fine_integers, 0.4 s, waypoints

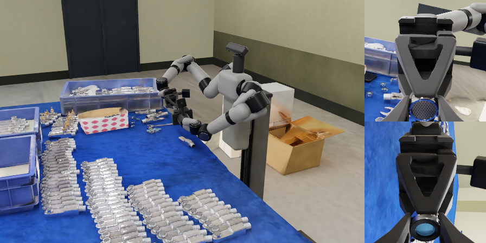R 329 1 206, 0 97 -26, 17 25 95, 22. L 330 18 203, 1 -97 26, -98 4 18, 22. Camera 910 1703 780, -32 -88 -34, -94 34 0
32914,129,20572,-2029,-23988,-18467,2244,33038,1801,20252,10837,-8964,11760,2246

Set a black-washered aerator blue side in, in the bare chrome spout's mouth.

32886,141,20565,-2024,-23983,-18462,4168,33125,1902,20254,10823,-8961,11743,1062
